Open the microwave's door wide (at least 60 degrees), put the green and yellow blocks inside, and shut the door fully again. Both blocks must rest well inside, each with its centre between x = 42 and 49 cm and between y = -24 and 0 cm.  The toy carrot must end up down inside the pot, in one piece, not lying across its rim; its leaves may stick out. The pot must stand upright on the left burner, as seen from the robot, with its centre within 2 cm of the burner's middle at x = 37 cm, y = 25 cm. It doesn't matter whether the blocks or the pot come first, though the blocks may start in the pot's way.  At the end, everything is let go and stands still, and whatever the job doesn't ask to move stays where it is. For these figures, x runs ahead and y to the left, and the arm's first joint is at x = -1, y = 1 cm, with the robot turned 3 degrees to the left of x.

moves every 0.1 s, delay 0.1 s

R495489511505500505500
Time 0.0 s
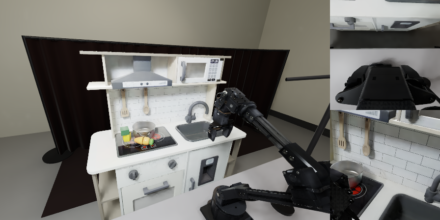C522 R550570358500599514408505462052

R489476521510498512500
R486470528515498512500
R487469530517500509500
R485468529517499508494
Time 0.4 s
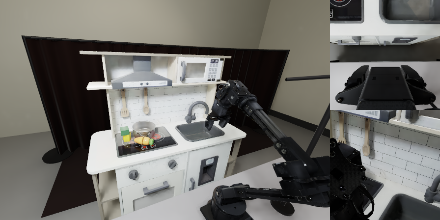C522 R547562366490595529407502462052

R484468530516498508494
R483467530516498508494
R484468529516499509500
R483468529517498509500
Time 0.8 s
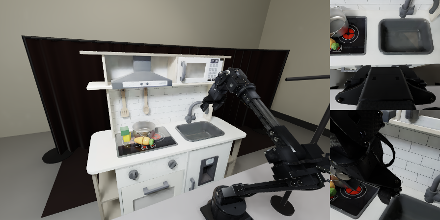C522 R543549380482583552407502464045

R483468529517498508500
R482468529516498508500
R481468529516498508500
R480470532516497508494
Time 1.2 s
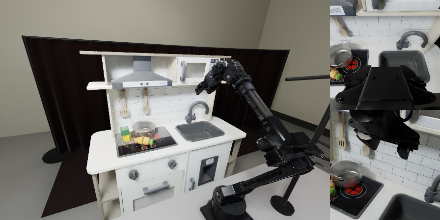C522 R537534395474563574406502465044

R479471535517497508494
R480479534513498507500
R480485532510498506500
R482489529509498504500
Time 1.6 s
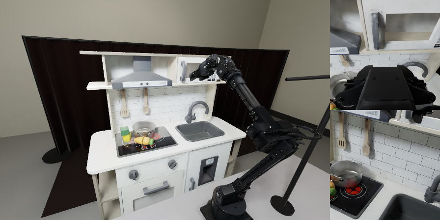C522 R532525407470545584406501465039

R486493518505498503500
R488496515503498503500
R488495515504498502500
R488497514503498502500
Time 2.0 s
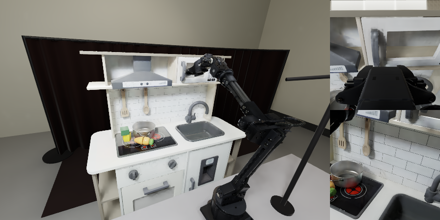C522 R528522416468536587406501465039

R488498511503498502500
R490498509502498502500
R491498507501498502500
R491497506502498502500
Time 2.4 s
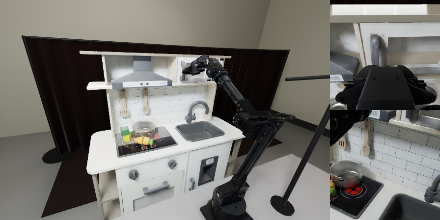C522 R526521421467533588406501465039

R491497506502498501500
R491499508
R490502509501498501500
R491505508500498501494
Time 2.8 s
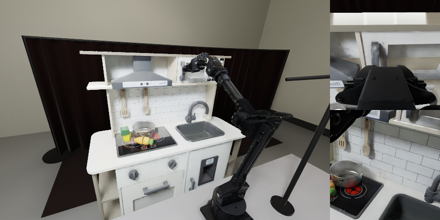C522 R526518422466529590406501465039

R491506507499498501494
R492505506499498501488
R493506507499498500488
R493506507499499500488
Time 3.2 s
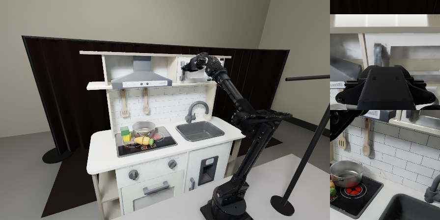C522 R524518422465528589407501463026

R493506507499499500488
R493507506498498500489
R495507506498499500491
R496507506498499500493
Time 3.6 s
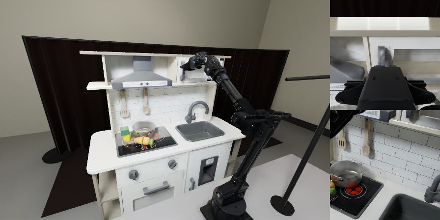C522 R523517422464526589407501462007

R496508506498499500495
R498508506
R497507506
R498507505
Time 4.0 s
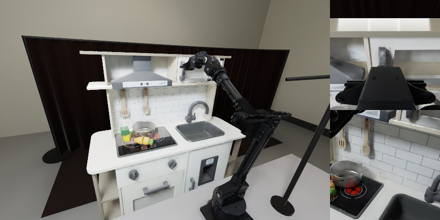C522 R523516422463526589408501462000

R497507505
R497507505
R497507505
R498508505
R497507505
R498507506
R497508506
R498508505
R498507505
R499506499498500500510
R499506493498500500510
R498506494498499500507
R497505496498499499532
R498503497499499499532
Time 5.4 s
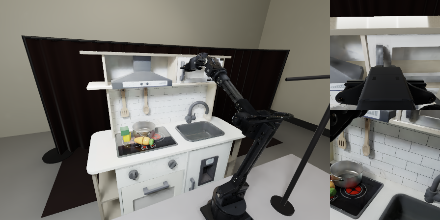C522 R524517422465526590407500464015

R496502497499498500519
R496501497
R497499496
R497498496
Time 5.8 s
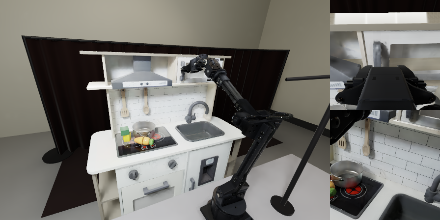C522 R524519422466528590407500464040

R498499497
R497499501
R497499506
R497500507
